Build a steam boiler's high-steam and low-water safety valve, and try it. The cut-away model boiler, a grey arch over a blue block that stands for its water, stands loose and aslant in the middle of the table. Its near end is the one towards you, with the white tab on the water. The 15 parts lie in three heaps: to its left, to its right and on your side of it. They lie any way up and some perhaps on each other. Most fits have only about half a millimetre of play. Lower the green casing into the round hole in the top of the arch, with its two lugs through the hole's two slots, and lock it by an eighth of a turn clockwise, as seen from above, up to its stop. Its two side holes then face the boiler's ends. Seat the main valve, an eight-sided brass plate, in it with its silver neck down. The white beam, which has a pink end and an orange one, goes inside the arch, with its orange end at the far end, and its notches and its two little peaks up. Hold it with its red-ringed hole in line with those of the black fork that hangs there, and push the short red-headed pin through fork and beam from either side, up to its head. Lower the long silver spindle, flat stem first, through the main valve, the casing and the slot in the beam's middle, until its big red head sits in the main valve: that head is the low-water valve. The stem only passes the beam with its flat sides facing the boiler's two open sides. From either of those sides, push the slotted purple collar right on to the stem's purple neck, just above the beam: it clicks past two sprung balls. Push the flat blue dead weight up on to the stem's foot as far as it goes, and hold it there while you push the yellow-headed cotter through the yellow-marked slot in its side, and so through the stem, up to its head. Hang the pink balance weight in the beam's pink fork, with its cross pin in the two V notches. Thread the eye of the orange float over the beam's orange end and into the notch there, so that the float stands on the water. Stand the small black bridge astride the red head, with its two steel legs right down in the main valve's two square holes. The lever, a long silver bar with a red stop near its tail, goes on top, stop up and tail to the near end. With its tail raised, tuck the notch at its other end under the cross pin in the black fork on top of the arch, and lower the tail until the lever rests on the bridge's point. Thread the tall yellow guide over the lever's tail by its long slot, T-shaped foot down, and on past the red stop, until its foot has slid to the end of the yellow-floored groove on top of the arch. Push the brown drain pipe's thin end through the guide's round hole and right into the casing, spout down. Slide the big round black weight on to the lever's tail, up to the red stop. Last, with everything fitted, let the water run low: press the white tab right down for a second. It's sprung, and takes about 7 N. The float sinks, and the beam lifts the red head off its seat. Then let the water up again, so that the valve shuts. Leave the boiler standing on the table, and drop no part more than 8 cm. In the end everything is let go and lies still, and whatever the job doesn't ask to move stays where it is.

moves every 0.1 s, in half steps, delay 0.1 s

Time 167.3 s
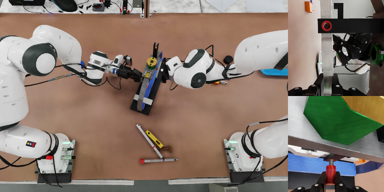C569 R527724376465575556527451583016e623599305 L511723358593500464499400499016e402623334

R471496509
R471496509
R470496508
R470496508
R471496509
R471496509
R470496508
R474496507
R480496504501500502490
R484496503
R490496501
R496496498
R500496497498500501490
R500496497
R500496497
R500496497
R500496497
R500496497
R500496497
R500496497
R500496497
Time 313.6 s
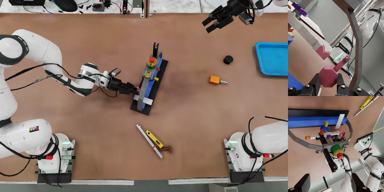C569 R572655392423559474499458409069e641592294 L496731343594499467475432431030e371632342

L508518501
L504518502
L500512503
L497506503
hold
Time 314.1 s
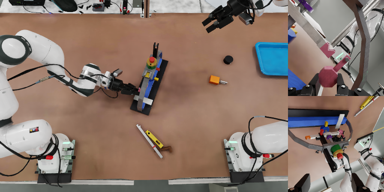C569 R572655392423559474499458409069e641592294 L498733343594500467476430433030e372634343

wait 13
L506498498
L516498497
L523498496
L530500495
L534502494
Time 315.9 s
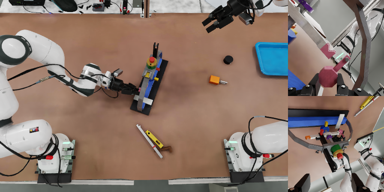C569 R572655392423559474499458409069e641592294 L499733343594500467476430433030e373634343

L537506494
L532506504
L528506511
L520506514
L516508513
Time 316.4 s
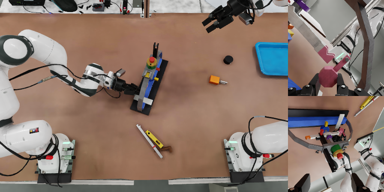C569 R572655392423559474499458409069e641592294 L503733343594501466476430432030e375634343

L515508508
L514510504
L514510504
L514510504
L514508504
L510508502
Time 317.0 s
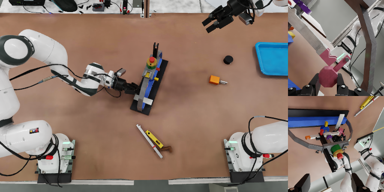C569 R572655392423559474499458409069e641592294 L504733344594501466477431432030e375634343

L505506503
L500504503
L497502503
L496500501
L497498500
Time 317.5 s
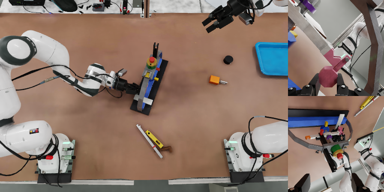C569 R572655392423559474499458409069e641592294 L505734344594500467477430433030e376636344

L496496498
L497496497
L497496497
L497496497
L497496497
L497496497
L497496497
L497496497
L497496497
L497496497
L497496497
L497496497
L500496503
L501496507500502500490
L501496507
L501498504
L501500504
hold
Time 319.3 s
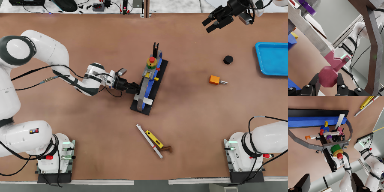C569 R572655392423559474499458409069e641592294 L505733345594501467477430432030e376636344

hold
hold
hold
hold
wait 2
L499504498
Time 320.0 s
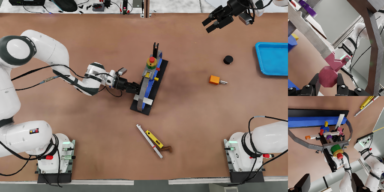C569 R572655392423559474499458409069e641592294 L505733345594500467477430433030e376636344

L499504498
hold
hold
hold
hold
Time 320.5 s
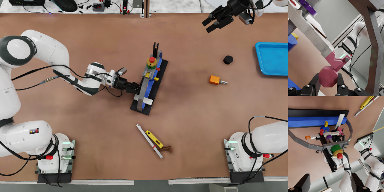C569 R572655392423559474499458409069e641592294 L505733345594501466476430433030e376636344

L503500503
L502500506
L505500509
L506500513
L506500516
L507500518
L505500512
L502500509
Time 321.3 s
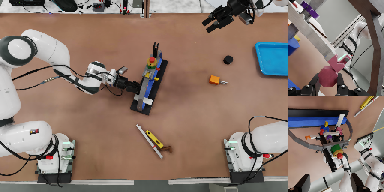C569 R572655392423559474499458409069e641592294 L506733347594501466476430433030e377636344

L501502504
L501502504
L501502504
L501502504
L501502504
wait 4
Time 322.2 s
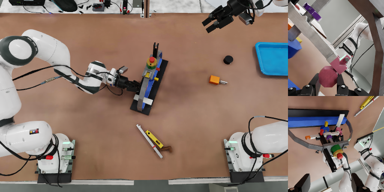C569 R572655392423559474499458409069e641592294 L506733348594501466476430433030e377636344

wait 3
L499502498
L499504498
L499508498
L499510498
L500512500
L498514501
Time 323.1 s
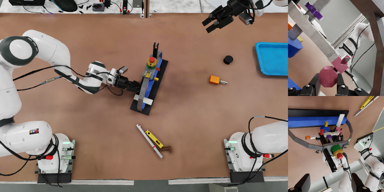C569 R572655392423559474499458409069e641592294 L506734348594500466476430433030e377637345

L498512501
L498510501
L498508501
L498508501
L498506501
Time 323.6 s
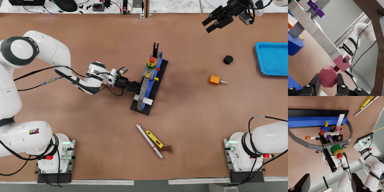C569 R572655392423559474499458409069e641592294 L506735348594500466476429434030e377638345

L498506501
L498504501
hold
hold
hold
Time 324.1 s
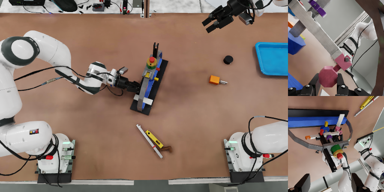C569 R572655392423559474499458409069e641592294 L506736348594500466476429433030e377639345

hold
L499500498500500500534
L499498498500500500534
L499498498500500500534
L500496497500502500525
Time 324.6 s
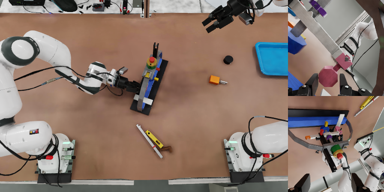C569 R572655392423559474499458409069e641592294 L505736348594501466477430433044e377639345

R509512498 L494490500499502498514
R517524496501502502500 L486490502
R535552488505504506500 L464490510
R552578481511506509500 L442492518
R572610473517510514500 L413490530493504501500
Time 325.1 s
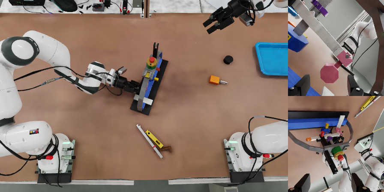C569 R575658392423558474499458409069e642592294 L503737349594500466476430432064e376639345

R583626465523514517500 L391488536487506503500
R588630455528522521500 L373476549481512511500
R587626451533528519500 L364464559477516517500
R587622448535532510500 L381428573477518528500
R586620447535534501500 L403398584478520535500
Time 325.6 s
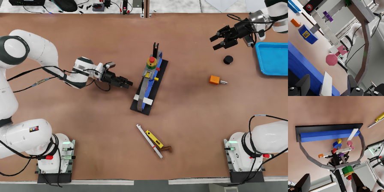C569 R591684390418556487495470405069e644591292 L481736358592499461474424440064e367636343

R586618447535532491500 L427372587481520543506
R587618448531530484500 L444362585484518548506
R589620450527526476500 L451360584485514553505
R590620451522524473500 L456362583486512554500
R591624453516518470500 L458364583486506554500
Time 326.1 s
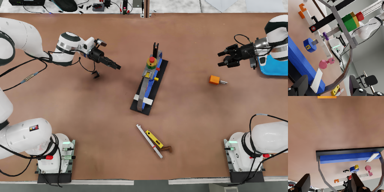C569 R609710383424564509479488403069e646590286 L467714376586515451488413453070e367621334

R591626453512514468500 L463366585488504553500
R588628458508510472500 L465368588488500550500
R585634461505506475500 L465366591488496550500
R559624473503506482500 L468370591490494543500
R534612481502504487500 L468374591491494539500
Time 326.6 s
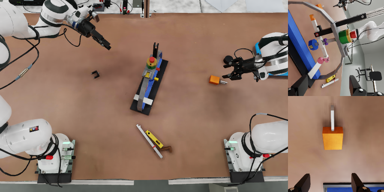C569 R625732377438577516472498404069e646591290 L457688393577537448516410460070e372611327

R511584491502504493500 L476392579492494531500
R496558498 L482408571494494524500
R493532504 L493438553495496515500
R494516502 L501460541497498508500
R497506500503504497500 L508482528
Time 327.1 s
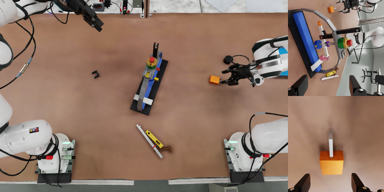C569 R627745375441579515472498404069e646595302 L451669405571549450533413463070e373611327

R499504498503504497500 L512492516
R499504496503504497500 L512496511
R500504494503504497500 L512494508
R499504493 L511492506
R498504489 L511492506
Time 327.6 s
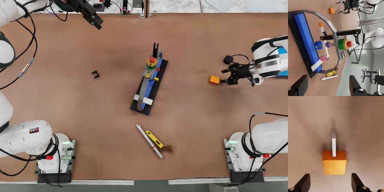C569 R627746377441579517471499404069e646595303 L451669407571549449534413464070e374613329

R498504489 L510494505
R501500492 L507496505
R502498496 L503500503
R500496500
R500494500
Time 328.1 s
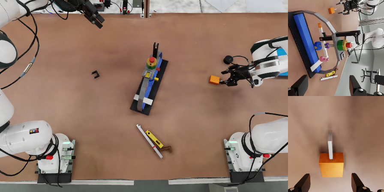C569 R626747375442580517471499404069e646595303 L452668407571549449534413464070e374614330

R500494500
R500494500
R500494500
R500494500
R500494500
R500494500
R500496500
hold
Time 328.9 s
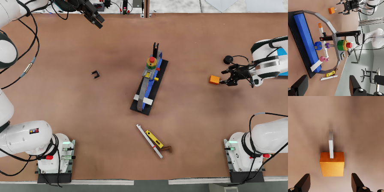C569 R626746375442579517471500404069e646595302 L452668408571549449534413464070e374614330

hold
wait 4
R496508501
R490516504
R483528504500500503500
R474540507
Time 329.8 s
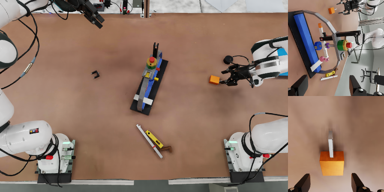C569 R626746375442579518470500405069e646595302 L452668408571549449534413464070e374614330

R471550506
R472558508497498503500
R476558512
R480556520
R481550521
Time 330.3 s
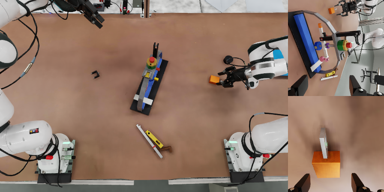C569 R621750374440577519470500405069e645597306 L452668408571549449534413464070e374614330

R484546522
R486542520
R489538518
R490534516
R493532514
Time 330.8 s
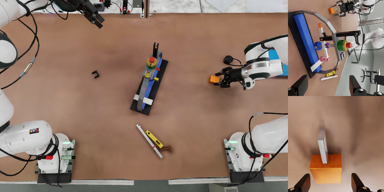C569 R619754376439577519470499405069e644599310 L452668408571549449534413464070e374614330

R496530514
R496528514
R498526513
R498526513
R498526513
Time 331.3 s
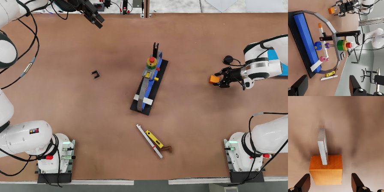C569 R619754376439577519470499405069e644600312 L452668408571549449534413464070e374614330

R496524511
R498520507
R498512504
hold
R501494502
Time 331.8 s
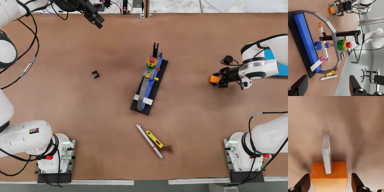C569 R618758377440578517471499404069e644602315 L452668407571549449534413464070e374614330

R502490499
R502490499
R500490497
R500490497
R500490497
R500490497
R500492497
R500494494
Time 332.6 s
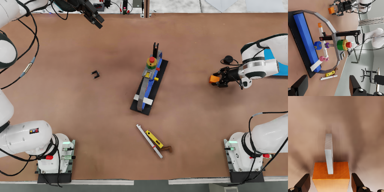C569 R618758378440578518471499404069e644602316 L452668407571549449534413464070e374614330

R501496492
R501498492
R500498494
hold
hold
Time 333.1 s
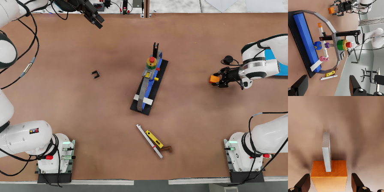C569 R618758377440578518471499404069e644601315 L452668407571549449534413464070e374614330

hold
hold
R501502502500500500460
R501502502500500500460
R501502502500500500460
R501502502500500500460
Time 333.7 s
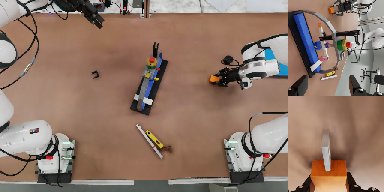C569 R618757377440578518471499404050e644601315 L452668407571549449534413464070e374614330

R501502502500500500460
R501502502500500500460
R501502502500500500460
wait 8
R501486502
R501472502
R490446504507490499490
R481418506515482495490
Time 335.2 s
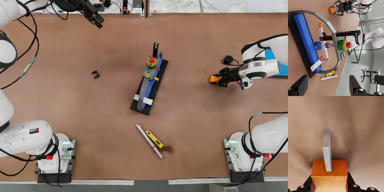C569 R618757377440578518471499404049e644601314 L452668407571549449534413464070e374614330

R445414513533460493490
R410420515551442488490
R389438512562426483490
R382456510567422482490
R389470512568420481490
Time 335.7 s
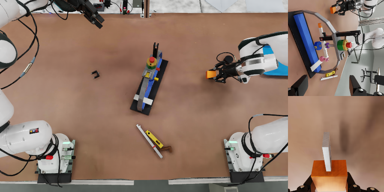C569 R608747382439577520499525403049e641597307 L452668407571549449534413464070e374614330

R398474519571422481490
R404474530575422483490
R407476536575422483490
R407480536575422483490
R407486536574422481490
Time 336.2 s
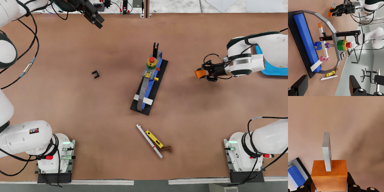C569 R590743383437574523548560436049e636597306 L452668407571549449534413464070e374614330

R405492534574422481490
R404494535574424481490
R404496535574424481490
R402494537575424480490
R399494537577426482490
